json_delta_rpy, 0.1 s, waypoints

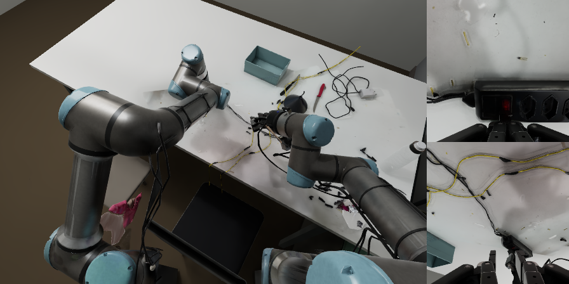R 512 -114 221, 61 35 -71, -50 87 0, 29. L 782 89 55, 29 -12 -95, 38 93 0, 0. Camera 0 49 952, 49 -1 -87, 1 -100 2

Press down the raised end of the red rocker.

{"right": {"position": {"x": 0.0, "y": 0.0, "z": 0.5}, "rotation": {"roll": -0.2, "pitch": 0.2, "yaw": -0.3}}, "left": {"position": {"x": 0.0, "y": 2.0, "z": -4.0}, "rotation": {"roll": 0.1, "pitch": 0.2, "yaw": 0.2}}}
